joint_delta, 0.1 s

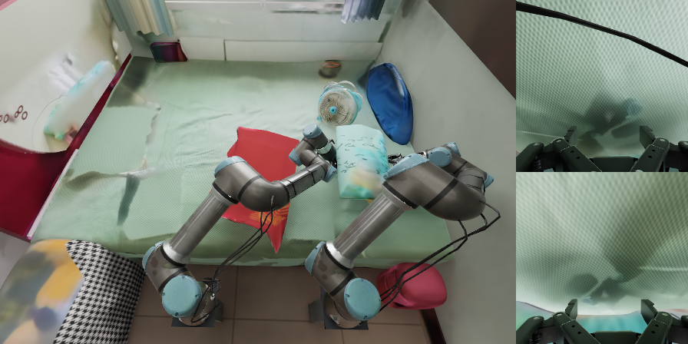R joints 40 -46 73 -86 -57 -137, 610 -585 99, 14 68 -72, -98 20 0, 88. L joints 43 -29 54 -141 -118 42, 640 -376 95, -7 -62 -78, 100 -10 -1, 88. Camera -96 39 1116, 56 1 -83, 1 -100 0

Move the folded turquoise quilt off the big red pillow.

R493543472489496493500 L489551446495503491500
